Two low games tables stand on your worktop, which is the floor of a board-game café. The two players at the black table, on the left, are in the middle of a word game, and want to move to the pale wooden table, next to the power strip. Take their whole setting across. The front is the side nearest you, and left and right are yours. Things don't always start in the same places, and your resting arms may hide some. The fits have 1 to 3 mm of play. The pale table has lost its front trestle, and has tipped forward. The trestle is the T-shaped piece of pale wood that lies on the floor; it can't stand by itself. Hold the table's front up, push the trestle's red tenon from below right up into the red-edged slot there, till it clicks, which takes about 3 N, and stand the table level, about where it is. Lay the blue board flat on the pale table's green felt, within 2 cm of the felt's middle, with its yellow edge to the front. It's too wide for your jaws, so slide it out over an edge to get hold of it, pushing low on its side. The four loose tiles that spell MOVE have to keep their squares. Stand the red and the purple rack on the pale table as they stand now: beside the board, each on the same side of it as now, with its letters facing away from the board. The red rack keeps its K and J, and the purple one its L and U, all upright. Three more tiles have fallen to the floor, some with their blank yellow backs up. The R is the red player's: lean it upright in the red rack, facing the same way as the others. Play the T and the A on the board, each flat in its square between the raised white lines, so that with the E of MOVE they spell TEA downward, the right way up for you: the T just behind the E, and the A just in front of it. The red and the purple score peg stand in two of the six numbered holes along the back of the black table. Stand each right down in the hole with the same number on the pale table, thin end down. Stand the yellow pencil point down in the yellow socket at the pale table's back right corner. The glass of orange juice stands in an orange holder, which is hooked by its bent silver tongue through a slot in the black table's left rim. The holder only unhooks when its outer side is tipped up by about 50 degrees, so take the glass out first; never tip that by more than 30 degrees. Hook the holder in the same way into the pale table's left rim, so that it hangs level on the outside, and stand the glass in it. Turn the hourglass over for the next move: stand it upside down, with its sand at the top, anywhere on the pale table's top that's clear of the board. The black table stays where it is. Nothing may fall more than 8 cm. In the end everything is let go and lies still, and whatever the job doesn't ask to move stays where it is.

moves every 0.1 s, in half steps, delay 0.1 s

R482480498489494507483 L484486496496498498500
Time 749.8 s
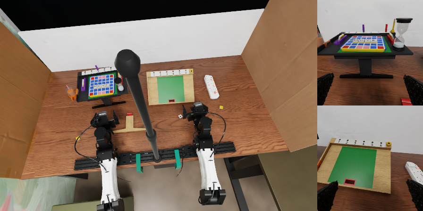C562 R548707366480507598598493521095 L421706353479508597598506521094

R464460494479488514483 L469472493492494497500
R438428500459482524492 L443452488483494492500
R425394509451480531500 L433424489481498490500
R405396525439484532500 L425412490475502487500
R390406535433488531500 L428414495471510487500
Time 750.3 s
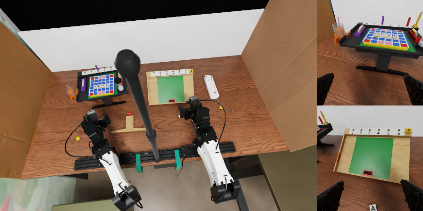C562 R537703366465535587594510533079 L405704349465525590593501536094

R367426543431492523500 L444424500477514492500
R359440548432500517500 L459436506484516498500
R351464541437504508500 L485450511493518507500
R348480537443508502500 L495458510501514512500
R347500523450510497500 L503464508505512513500
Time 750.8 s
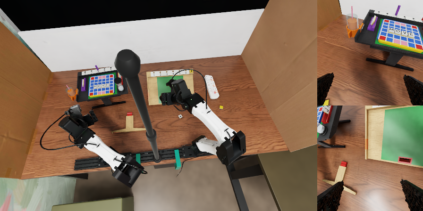C562 R507698372456575550589533530079 L394697348469546583593496537094

R348512515456512494500 L503466506505508511500
R354532497461514488500 L502466504505506509500
R358544490465514484500 L500466504505506509500
R366552477472514481500 L500474504503506506500
R370556469476514480500 L502486502502504504500
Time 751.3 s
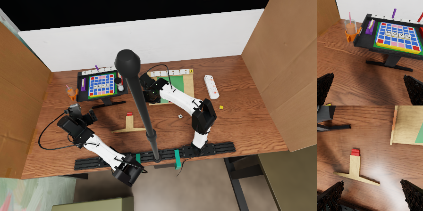C562 R477708369468593519594529518079 L394694348470543585594499534094

R382572456480512476500 L502496502
R389584449482512474500
R405588442487512473500
R416584439490512475500
R437560451498510482500
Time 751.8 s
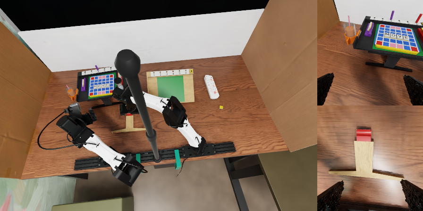C562 R455727356490600501599510513079 L394693349471542586595500532094

R449540465501510488500
R475528489505510494500
R491528509504508496500
R501520514504506496500
R501520512505504494500
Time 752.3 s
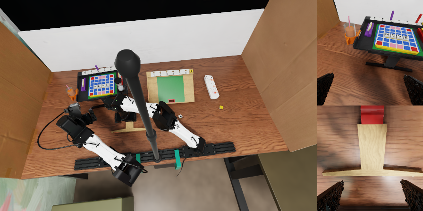C562 R449735348498600498600502509079 L394693349471542586595500532094

R501520510505504494500
R501518510504502496500
R499514510
R499514508
R501512508
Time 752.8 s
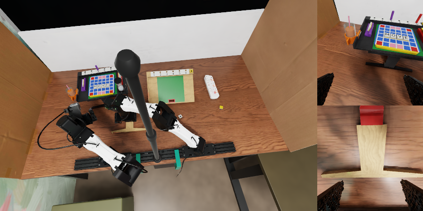C562 R449736349499600499600501509079 L394693349471542586595500532094

R501510506
R500506502
hold
hold
hold
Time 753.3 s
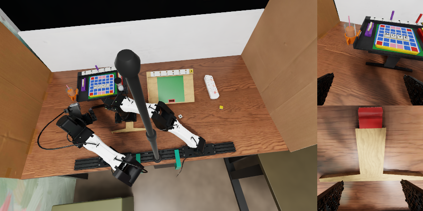C562 R449737349500600500600500508079 L394693349471542586595500532094

hold
R500522500
R500542500500502500500
R504550498
R506546497
R504538498
R504534498
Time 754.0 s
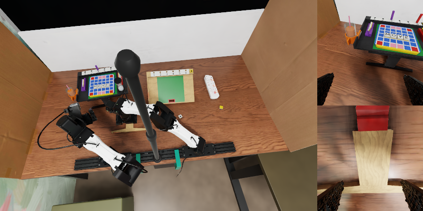C562 R448746350499600500600501507079 L394693349471542586595500533094

R502532498
R504532498
R504522498
R504510498
hold
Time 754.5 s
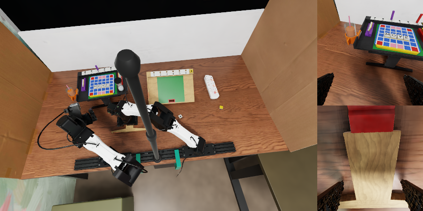C562 R449752350500600500600500507079 L394693349471542586595500533094

hold
hold
hold
R500500498500500500460
R500500500500500500460
R502500500500500500480
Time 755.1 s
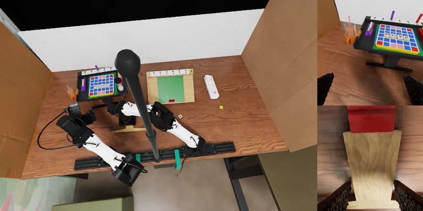C562 R449752350500600500600500507054 L394693349471542586595500533094

R502500500498500500489
R502500498498500500489
R500500498498500500489
R485462505503500510490
R469424511508500521490
R478400518508500519490
R488378523508502517490
R509366555518500524490 L527504511504504502460
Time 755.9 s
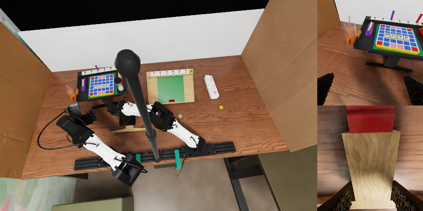C562 R449751349501600500600499507050 L394693349471542586595500533094

R527368589527498533490 L554508520510508505460
R563374615537496532490 L590534529512508503461
R590386624541494528490 L606562529510506497478
R607400611546492523490 L608582529507500491490
R617406600550490519490 L596590528505490488500
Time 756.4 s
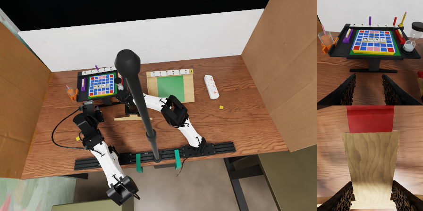C562 R459734366484597516599515506050 L413694356483533593599503517034

R628412583553492513490 L590594529503484490500
R635416574555494510490 L584598528501478492500
R645426559556496504490 L580604528500476496500
R650434549556498500490 L578612526498476500500
R655446534557500494490 L574610520498478504500
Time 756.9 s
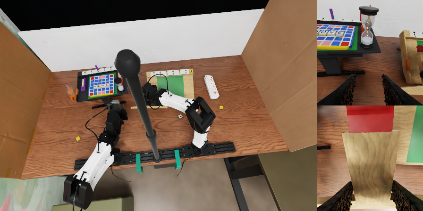C562 R486724381474585546597523512050 L444707366496526597600495505034

R656454524557504490490 L575606514497482506500
R658466508556508483490 L579600512499488508500
R659474498556510481490 L587592515503492508500
R652484487553512477490 L594574521505496509500
R647490479549514475490 L602562524509498507500
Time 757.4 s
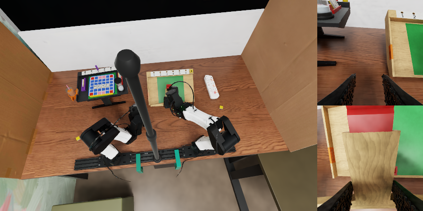C562 R519722383481564574598515512050 L469727372496525597600497504034

R613498477539512476490 L583546518507498507500
R585504478530508477490 L563540512505500507500
R545496488518504484490 L517520516506492505500
R522488498511502489490 L486514521501488506500
R507474507511500495490 L475508514501488506500
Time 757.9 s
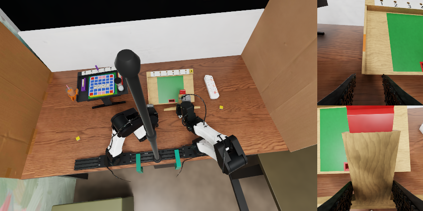C562 R537726378493551586600501507050 L485736377498520598600498503034

R505474509510500499490 L477504508501492506500
R505474509510502499490 L482506500499494508500
R505474507510502501490 L484504498499496506500
R503480506508502501490 L484504498499496506500
R502486504 L484504498499496506500
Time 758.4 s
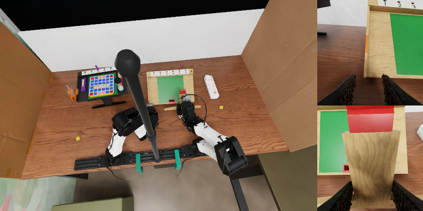C562 R538725378494549587600500507050 L484736379495520598600498505034

R502492502 L486504497499496506500
R502494502 L490504497
R500496502 L492504495
L494506495
L494506495
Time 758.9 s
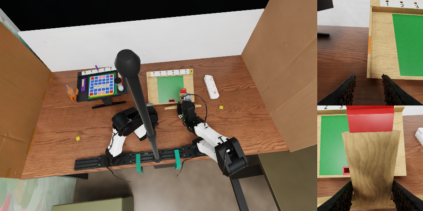C562 R538723379494547588600500506050 L483736379493519598600500507034

L496506496
L498504498
hold
hold
L500508516
L501514534
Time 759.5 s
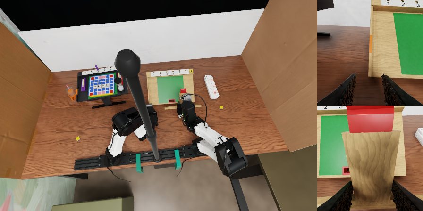C562 R539723379495547588600500506050 L482737379493520598600501507034

L506516545
L517508548505504494500
L522504542505506494500
L520506538504508496500
L519506536504508496500
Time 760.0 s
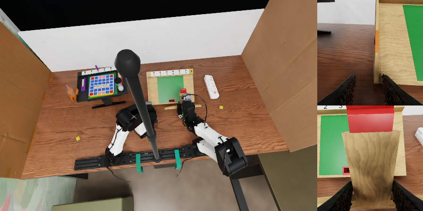C562 R539724378495547588600500506050 L480742385490520597599502510034

L519506536502506496500
L520502526502506496500
L520494520503506494500
L517494514502506496500
L517494514502504496500
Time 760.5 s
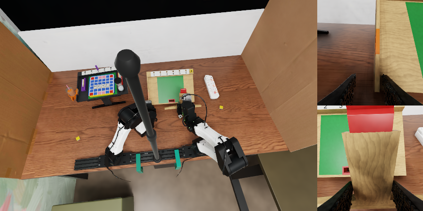C562 R539724378495547588600500506050 L480743388490519598599501510034

L517494514502504496500
L517494514502504496500
L513496509
L510498505
L506500503
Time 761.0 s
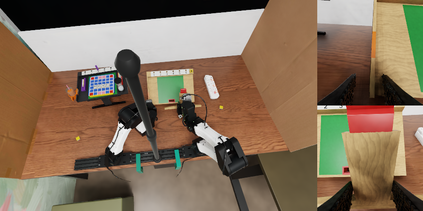C562 R538724379495547588600500506050 L481743390491518598600500509034

hold
hold
hold
L500500500500500500466
L500500500500500500466
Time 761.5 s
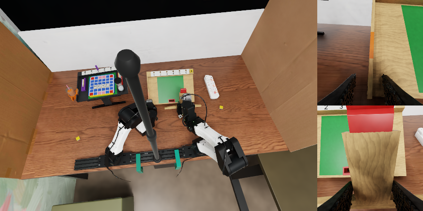C562 R538723379495547588600500506050 L482742390493518598600499508022

L496502498498500502490
L496502498498498498494
L496502498500498498494
L496502498500498498494
L496484502496500498494
L497466506492500495494
L497454508491500493494
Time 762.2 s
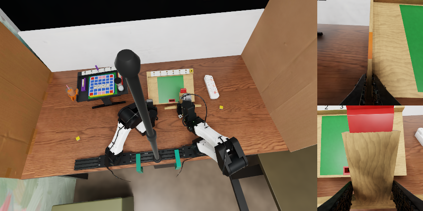C562 R538723379495547588600500506050 L483742390493520598600500507006

L497448512493498493494
L497448512493498493494
L497446512493498493494
L495446512493498493494
L495446514493498493494
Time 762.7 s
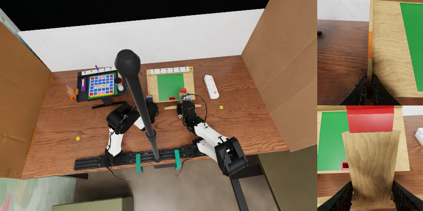C562 R538723379495547588600500506050 L483737392494531595600500507006

L497444512493500493494
L497444512493500493494
L497444514493500493494
L496442516493500493494
L496442518491500493494
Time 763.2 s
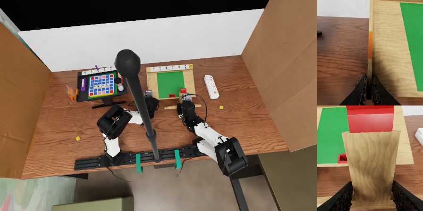C562 R538723379495547588600500506050 L482730394494542591600500507006

L496440518491500493494
L496438520491500493494
L496438520491500493494
L496438520491500493494
L496436522489498493494
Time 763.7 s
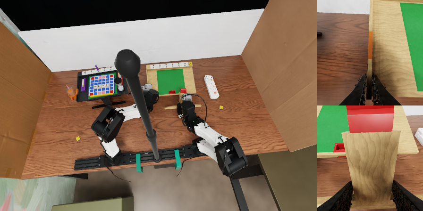C562 R538723379495547588600500506050 L482723397494553585600500507006

L496448524486498495494
L495462526482498496494
L495462528484500496494
L497460532484500496494
L497462534482500498494
